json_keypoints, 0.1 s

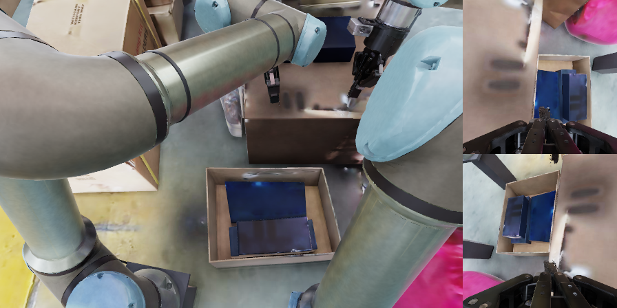R 572 -169 415, -44 22 -87, 89 25 -38, 2. L 527 28 418, -33 -19 -92, -91 -20 37, 0. Camera 81 -4 1058, 39 16 -91, 18 -98 -9
{"right": {"points": [624.1, -194.8, 519.3, 561.9, -171.6, 418.7, 581.4, -166.1, 410.3]}, "left": {"points": [566.7, 50.7, 528.7, 517.9, 26.1, 421.5, 536.1, 30.1, 414.1]}}

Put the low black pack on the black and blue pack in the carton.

{"right": {"points": [674.5, -209.8, 537.7, 623.9, -178.0, 433.0, 644.5, -172.6, 427.0]}, "left": {"points": [628.0, 28.0, 549.6, 587.7, 8.7, 437.8, 606.5, 12.4, 432.1]}}
